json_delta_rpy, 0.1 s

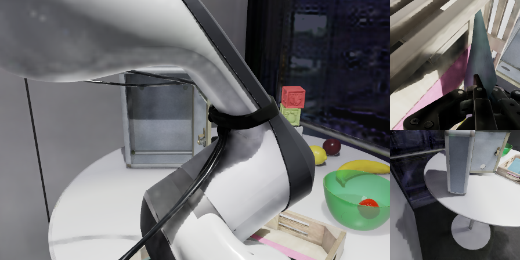R 517 -103 65, 42 76 -50, -14 60 79, 2. Camera 209 -503 473, 52 77 -37, 83 -56 0

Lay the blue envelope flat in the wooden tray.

{"arm": {"position": {"x": 0.2, "y": 0.3, "z": -0.1}, "grip": 0.00}}
